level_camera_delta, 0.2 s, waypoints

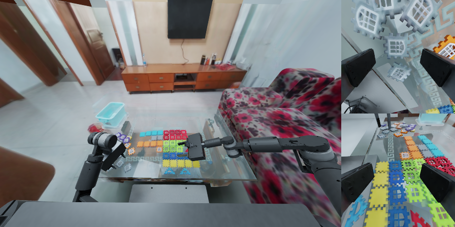R 66 631 293, -83 55 7, 9 1 100, 74. L -346 694 234, 0 100 0, 46 0 89, 72. Base. Camera 738, 1 70 71, 100 -1 0

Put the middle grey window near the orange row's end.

R500500500500500500498 L500508499501500499499 B500500500
